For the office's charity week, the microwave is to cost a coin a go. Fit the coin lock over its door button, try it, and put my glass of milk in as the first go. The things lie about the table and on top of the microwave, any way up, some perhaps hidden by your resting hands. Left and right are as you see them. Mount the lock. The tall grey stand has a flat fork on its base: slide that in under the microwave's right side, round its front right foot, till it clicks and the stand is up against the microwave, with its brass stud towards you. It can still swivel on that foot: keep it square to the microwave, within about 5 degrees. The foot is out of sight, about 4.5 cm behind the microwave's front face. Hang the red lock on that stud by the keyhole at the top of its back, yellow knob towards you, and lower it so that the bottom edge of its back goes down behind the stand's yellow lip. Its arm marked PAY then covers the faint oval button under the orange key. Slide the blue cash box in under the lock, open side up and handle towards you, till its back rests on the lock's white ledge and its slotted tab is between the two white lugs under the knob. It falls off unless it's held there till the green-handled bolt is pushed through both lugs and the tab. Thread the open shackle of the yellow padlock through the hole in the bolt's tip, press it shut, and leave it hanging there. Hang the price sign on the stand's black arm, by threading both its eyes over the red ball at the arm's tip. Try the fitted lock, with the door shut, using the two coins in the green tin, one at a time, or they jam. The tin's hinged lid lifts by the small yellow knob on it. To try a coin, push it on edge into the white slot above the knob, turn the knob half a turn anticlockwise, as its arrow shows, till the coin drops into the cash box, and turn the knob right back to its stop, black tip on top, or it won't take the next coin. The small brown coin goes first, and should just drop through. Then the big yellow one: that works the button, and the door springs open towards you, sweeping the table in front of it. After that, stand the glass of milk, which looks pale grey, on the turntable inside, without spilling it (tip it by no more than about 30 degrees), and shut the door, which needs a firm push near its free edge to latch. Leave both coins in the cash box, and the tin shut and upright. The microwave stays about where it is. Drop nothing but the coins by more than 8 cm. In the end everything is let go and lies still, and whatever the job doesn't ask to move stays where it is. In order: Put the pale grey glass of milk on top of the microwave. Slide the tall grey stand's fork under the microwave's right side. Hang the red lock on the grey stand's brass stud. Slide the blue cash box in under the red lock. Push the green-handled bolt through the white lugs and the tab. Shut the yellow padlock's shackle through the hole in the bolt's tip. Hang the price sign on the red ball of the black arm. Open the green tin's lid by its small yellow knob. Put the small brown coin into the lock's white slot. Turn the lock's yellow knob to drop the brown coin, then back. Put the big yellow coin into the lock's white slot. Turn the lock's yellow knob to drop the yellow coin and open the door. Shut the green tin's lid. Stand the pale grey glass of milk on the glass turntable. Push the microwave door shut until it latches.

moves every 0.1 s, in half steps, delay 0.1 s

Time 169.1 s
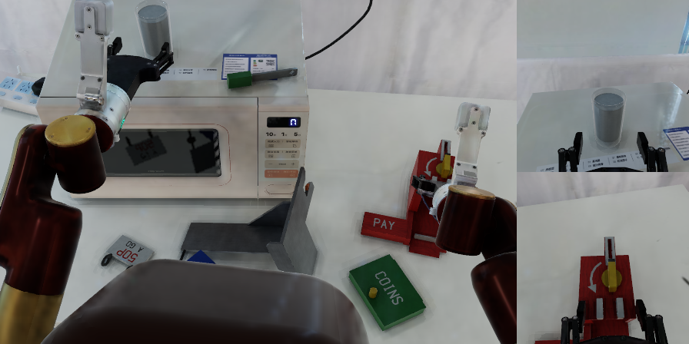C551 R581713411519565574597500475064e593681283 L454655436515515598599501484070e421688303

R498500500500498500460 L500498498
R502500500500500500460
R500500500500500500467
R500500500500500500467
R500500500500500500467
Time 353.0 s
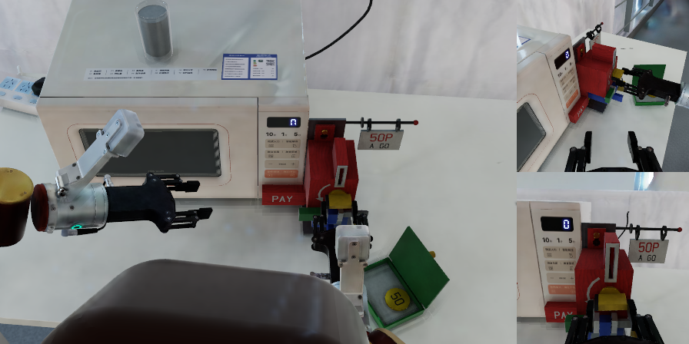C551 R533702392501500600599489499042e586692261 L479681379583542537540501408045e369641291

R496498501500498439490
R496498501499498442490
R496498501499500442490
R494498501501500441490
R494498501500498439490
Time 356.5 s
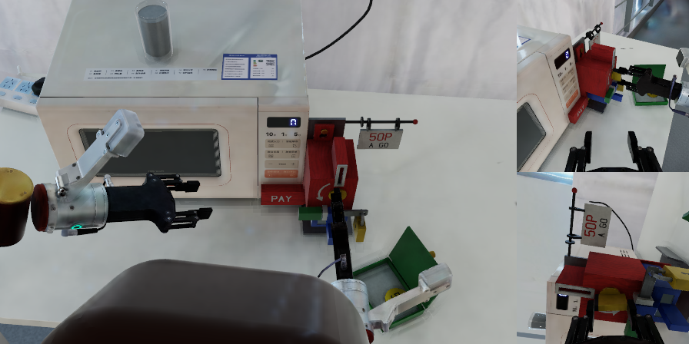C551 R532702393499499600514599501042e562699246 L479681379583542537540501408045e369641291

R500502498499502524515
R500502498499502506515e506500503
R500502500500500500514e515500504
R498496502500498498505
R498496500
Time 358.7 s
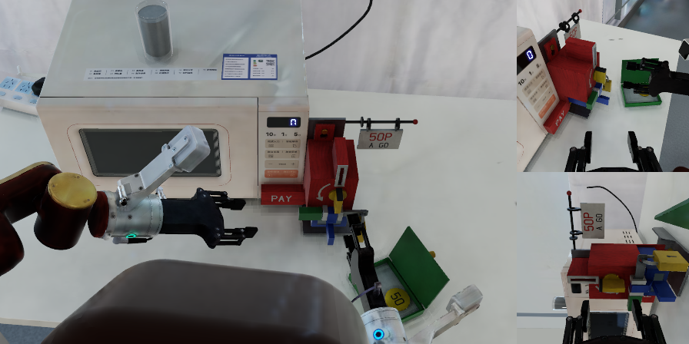C551 R537700380482499598504600502052e576693233 L498690376582549530534501406045e377648303

R537496471503480490493 L558532493499506508500
R537496471501480490494 L562532494499506508500e545532535
R537496471501480490500 L562532492499506508500e549534534
R537494471502480488493 L562530492499504506500
R537496471500478488494 L560532494499504506500
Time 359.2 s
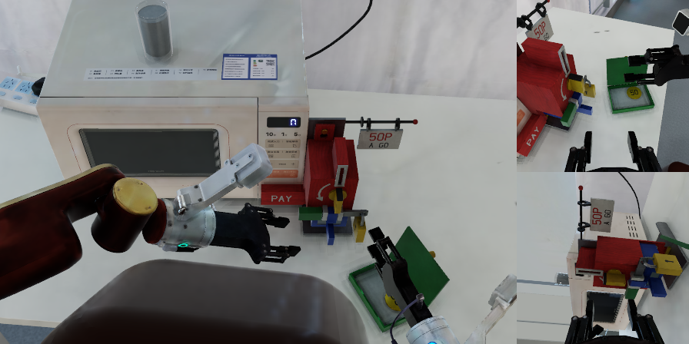C551 R545698373463499593512599506042e593684230 L514698373580555525528501404045e389655313

R537498473501480490500 L559534490497506508500
R539498475502480488493 L560534492499506508500
R539500473500478488494 L562532496499506508500
R539498475501480490500 L558534495499506508500
R539496473501480490494 L558532497499506508500
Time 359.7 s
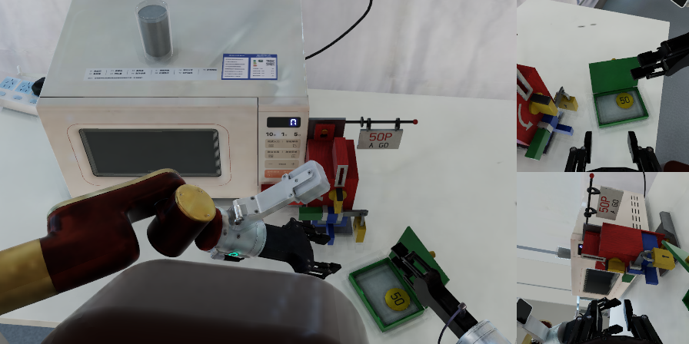C551 R552696365445502583519598511032e606672229 L530706370578560519523501403045e403659321

R537498471501480490494 L560534494499506510500
R539498475500480488500 L560532494499506508500
R537498475500480488500 L558532495499506508500e566516514
R537496475501480490500 L558536495499504510500e570514511
R535498475501480490500 L562532492497504506500
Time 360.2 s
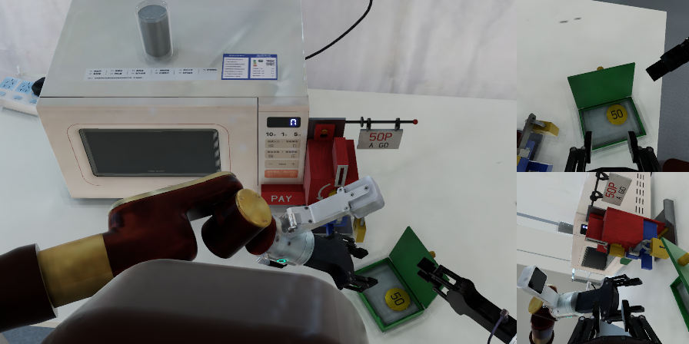C551 R560695358430506571525595516027e615662232 L546714368574566513517501401045e418662326

R532498480501484492500 L550534496499504506500
R525496487501488494500 L536532501501504506500
R519498492501492494500 L530526500
R515496494501494496500 L524522501501502504500
R510498497 L514522500
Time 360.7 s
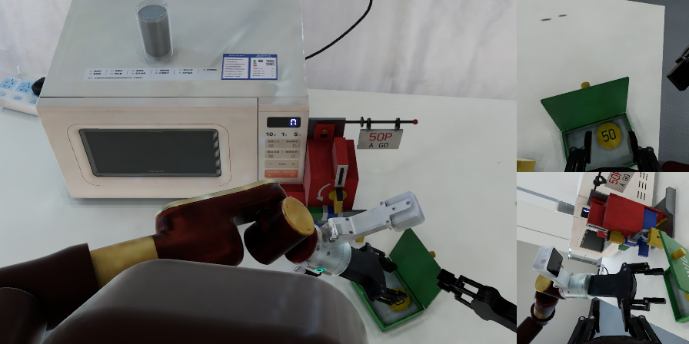C551 R565694354422510562528594520027e619655235 L557721366572569510514500401045e431663328

R506500499 L508520501
L502520504
L504518499
L504518499
L506516499
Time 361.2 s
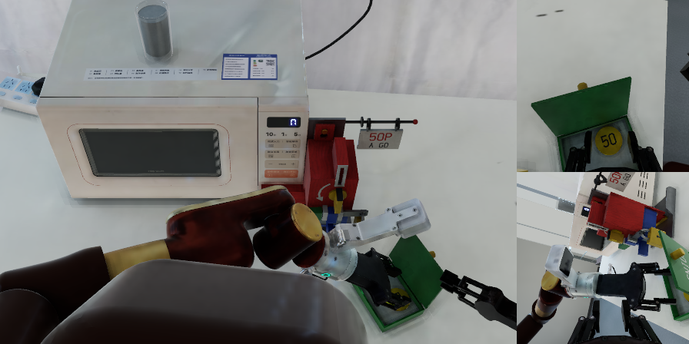C551 R566694353421511561529594521027e619654235 L559725366572569510514500401045e435664327

L504516499
L502510500
L500506500
hold
hold
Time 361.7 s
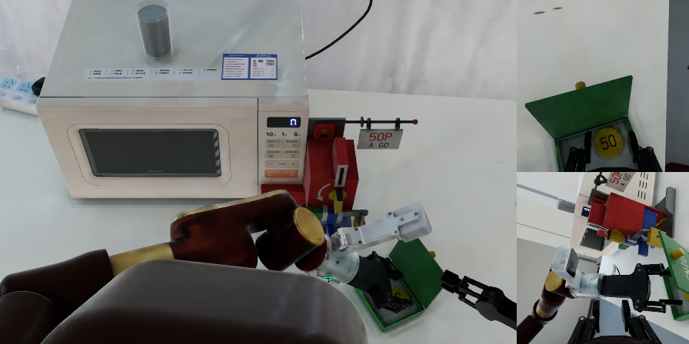C551 R566694353421510561529594521027e619654235 L560728366572569510514500401045e436665327

hold
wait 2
L500512500
L500520500
L500522500
L500514500
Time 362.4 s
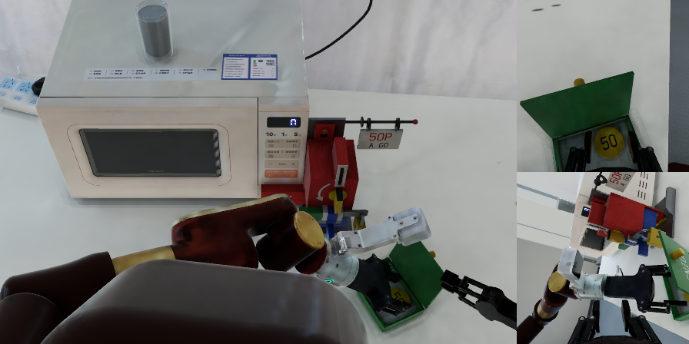C551 R566694353421510561529594521027e619654235 L560730366572569510513500401045e437665327

L500512500
L498514500
L498516500
L500516500
L500510500500500500494
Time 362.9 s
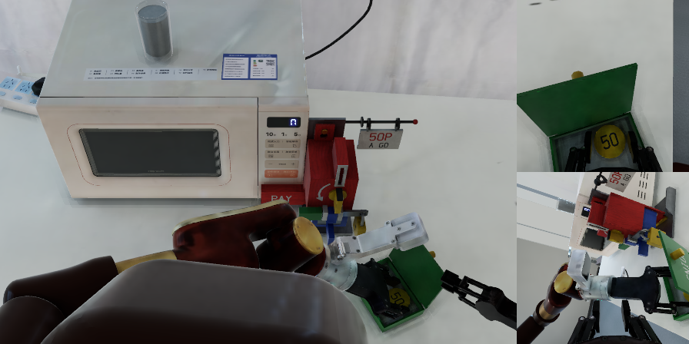C551 R566694353421510561529594521027e619654235 L560734366572569510513500401045e437666326

L500504500500500500494
L498504500500500502488
L496504502500500502488
L496504502500500502488
L496504502500500502494
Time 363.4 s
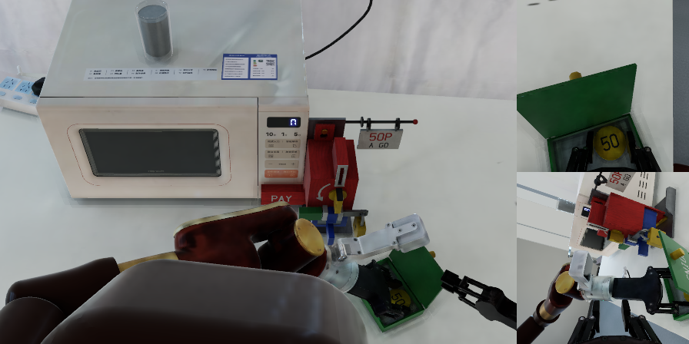C551 R566694353421510561529594521027e619654235 L561734366572569510513500401041e438667326

L496504502500498502494
L494504503500498500494
L494504501500500500504
L494504501
L496504501
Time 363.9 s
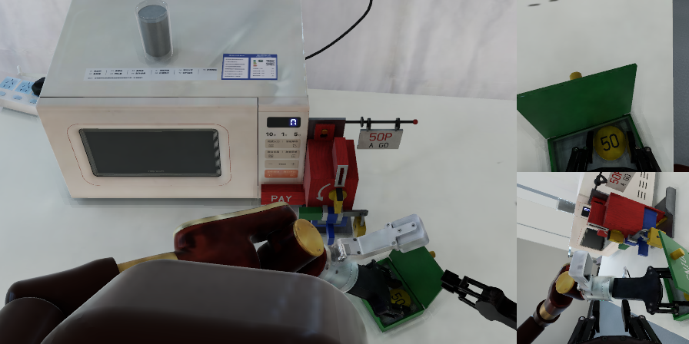C551 R566694353422510561529594521027e619655236 L561734366572569510513500401041e437666326

L496504502
L496504502
L496504502
L496504502
L494504503
L494504501
L496504501
L496504501
L496504502
R483508506501496494500 L490480501
R468518514502492486500 L486458500
R450522522505488479500 L484440502507504493500
R441524526509488477500 L484436500514512484500
R456510520506492487500 L484462500511508489500
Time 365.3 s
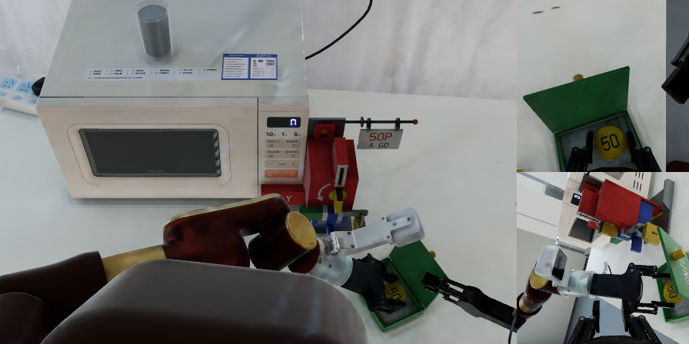C551 R560700356420519557539589524027e619657239 L557727366574567510510503401041e432665327

R464504517505492489500 L482466498512512486500
R464514517504492485500 L479456497518518480500
R471504512505494491500 L464458505520518479500
R487496506 L470454500521520477500
R496498502 L469454498521520477500
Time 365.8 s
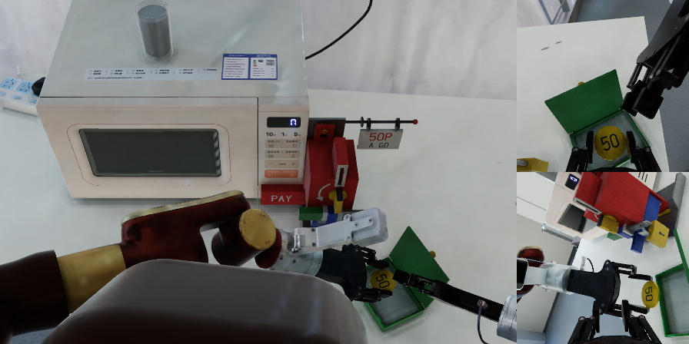C551 R552702359419526553546584530027e618661244 L551718366584553508498517401041e420663326

L470460500518518480500
L482474498511512489500
L486480502509508491500
L486474500511510489500e485506490
L482478504511508489500
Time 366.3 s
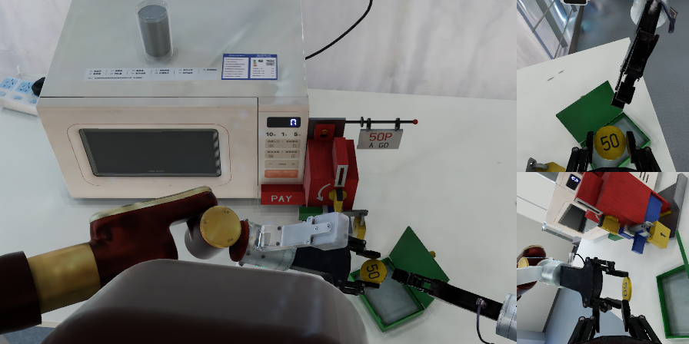C551 R552702359419525553546584530027e618661244 L545710366591540502488531406041e413662324

L487478506509506489500
L490484503505504493500
L493486505505502495500
L492484503505504493500
L492482501505506491500
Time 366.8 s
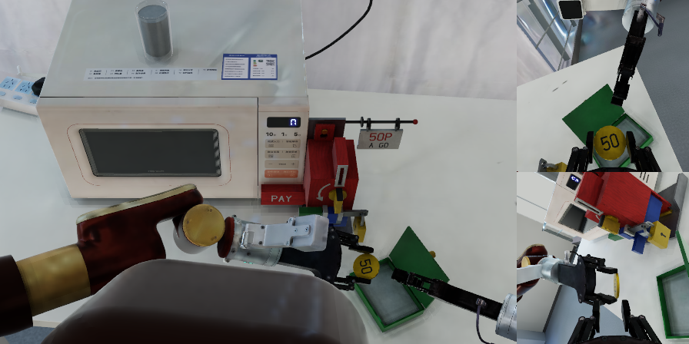C551 R552702359419525553546584530027e618661244 L543707366594534499486537408041e410663323

L490484503507504493500
L493488505503502496500
L499490504
L500490502
L502490500
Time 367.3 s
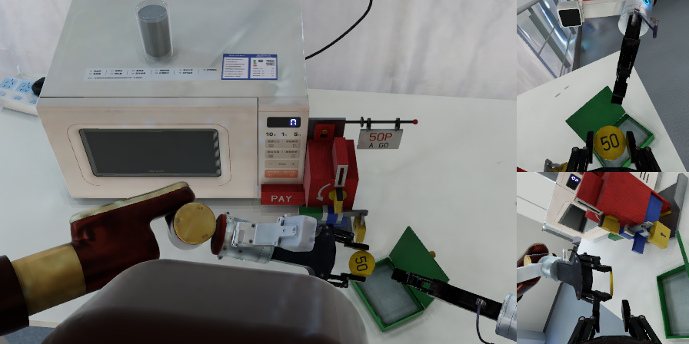C551 R552702359419525553546584530027e618661244 L541706366595532498484541410041e409663322

L502490500
L502490500
L502490500
L502490500
L502492500
L502496500
hold
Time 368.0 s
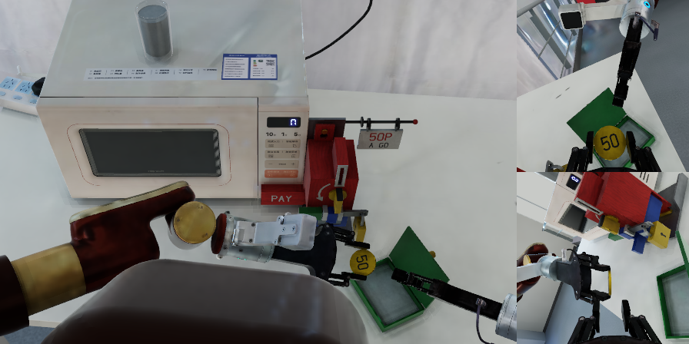C551 R552702359419525553546584530027e618661245 L541705366595531498485541410041e409663322

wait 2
R489504507500502500493
R476508515500502498493
R468506516502500498494
R470502516502500498500
R479502513
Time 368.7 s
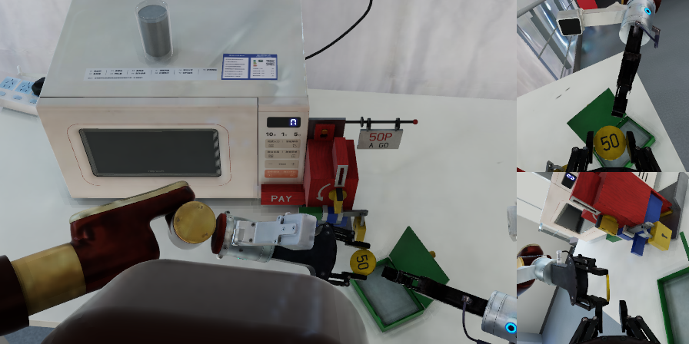C551 R548704362420527554548583529020e616665246 L541705366595531498485541410041e409663322

R483500510
R487502510
R487502510
R489502509
R489504509
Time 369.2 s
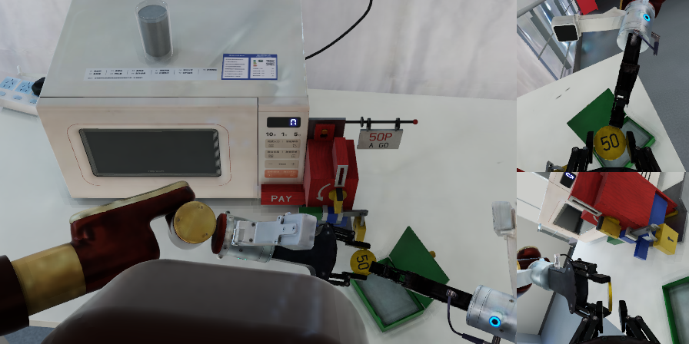C551 R544705364420527554548583530020e614668248 L541704366595531498485541410041e409663322

R489504509
R491502505
R496500502500500500481
R500500502500500500481
R500500500500500500490
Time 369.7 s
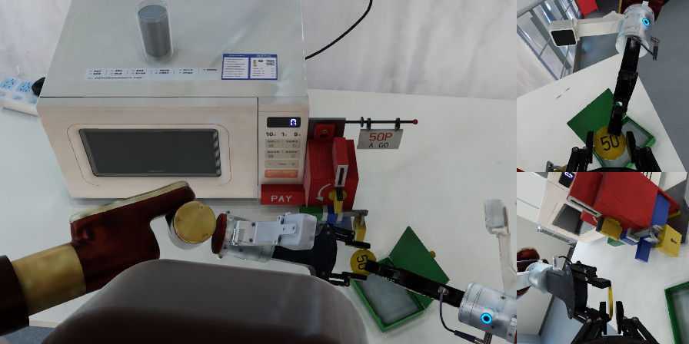C551 R542706366420527554548583530007e613670250 L541704366595531498485541410041e409663322

hold
hold
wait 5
L500500500502500500516
L500500500502500500516
L498500500500500500512
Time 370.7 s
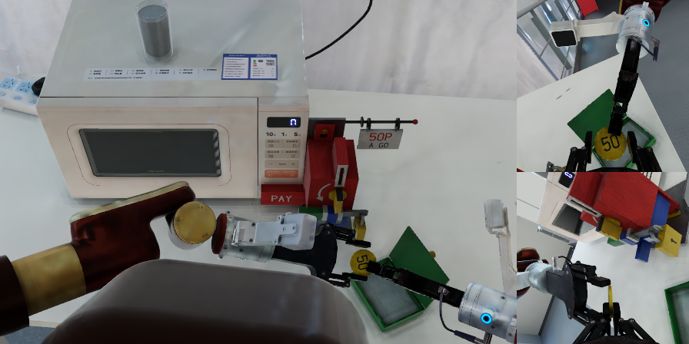C551 R542706366420527554548583530003e613670250 L541704366595530498485541410049e409663322

hold
hold
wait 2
L472494502
L446484501
R499496504503504496498 L433476511496494501500
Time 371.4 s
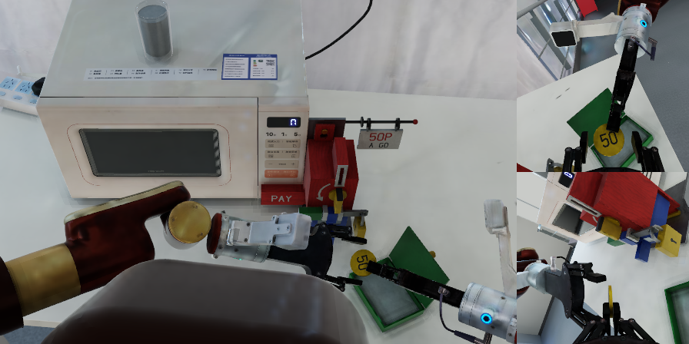C551 R542706366420527554548583530003e613670249 L538704366595531498485540410056e406662321

R497494506507508491498 L435472512494490501500
R495492505509508491498 L435472514492488501500
R493494507511510489498 L436472516488484502500
R493492511512512486498 L436470520486480502500
R489488507513512488498 L440470520488480502500
